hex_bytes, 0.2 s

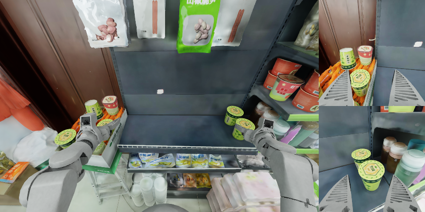R 501 584 479, 34 54 77, 91 0 -41, 119. L -283 485 464, -9 42 90, 100 0 10, 119. Base. Camera 739, -1 64 76, 100 2 0

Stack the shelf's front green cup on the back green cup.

7B67FA88F8077D880802880080080080080080002C800800800
